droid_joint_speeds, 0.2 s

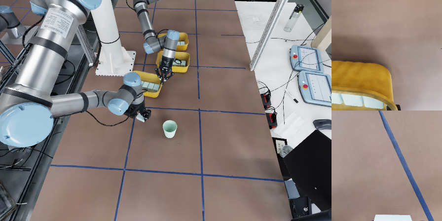R joints 29 -116 119 -51 109 -176, 252 -520 75, 0 1 -100, -90 43 0, 62. L joints -23 -158 -46 -143 -123 191, 354 -232 56, -20 -53 -82, 97 -21 -11, 8. Camera 440 -1126 1017, -4 57 -82, 100 6 -1

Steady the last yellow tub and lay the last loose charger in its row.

[-0.18, 0.10, 0.45, -0.50, -0.12, -0.19, 0.50, 0.00, 0.00, 0.00, 0.00, 0.00, 0.00, 1.00]
